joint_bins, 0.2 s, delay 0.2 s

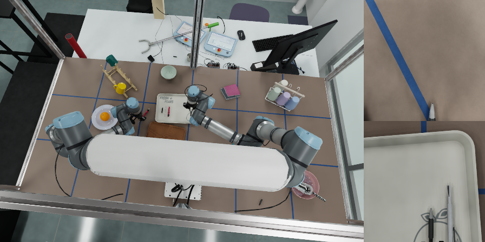R joints 35 -34 70 -87 113 65, 535 -21 88, 0 0 -100, -2 -100 0, 20. L joints -41 -101 -95 -112 -118 -212, 445 390 21, 0 0 -100, 46 89 0, 26. Camera -146 8 1650, 35 2 -94, 8 -100 1

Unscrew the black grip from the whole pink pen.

128 128 128 128 128 128 57 128 128 128 128 128 128 75
